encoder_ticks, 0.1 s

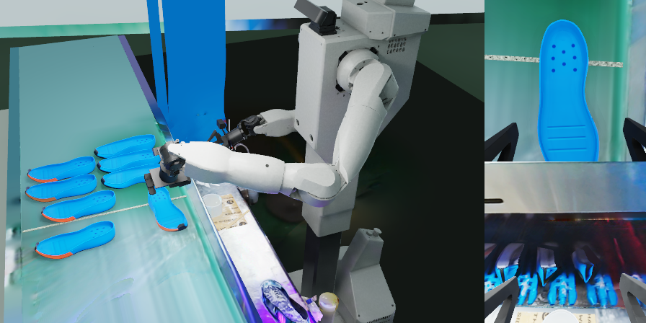R joints 31 -3 -3 126 -4 -26 1, 442 -237 313, 93 2 -37, 1 -100 -2, 89. L joints 59 39 -49 -75 -2 30 85, 713 185 488, 5 -48 -88, -100 -9 -1, 88. Camera 927 1501 1487, -28 -78 -56, -94 34 0
2405,2013,2019,3478,1997,1752,2057,89,2720,2492,1488,1198,2024,2392,3020,88

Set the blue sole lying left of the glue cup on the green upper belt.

2405,2012,2017,3479,1995,1751,2059,89,2727,2501,1488,1189,2025,2403,3033,90
